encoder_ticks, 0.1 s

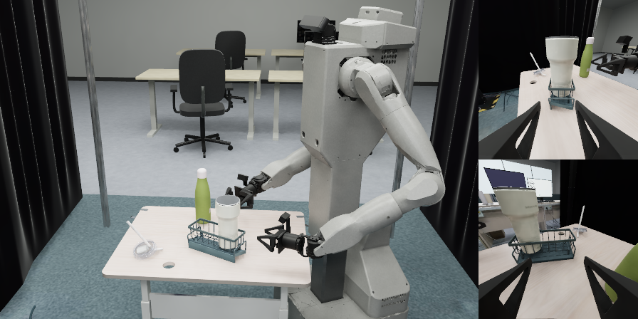R joints 23 -10 10 98 -3 11 19, 458 -83 140, 84 53 -11, 54 -84 0, 89. L joints -18 40 -18 -90 31 -27 34, 430 224 142, 65 -76 -5, -76 -65 -1, 58. Camera 1021 1658 1012, -30 -89 -34, -95 32 0
2312,1936,2159,3157,2015,2171,2268,89,1843,2501,1845,1028,2402,1740,2432,58

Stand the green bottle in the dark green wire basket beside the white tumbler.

2335,1943,2138,3170,2012,2178,2239,90,1843,2501,1845,1028,2402,1740,2432,58
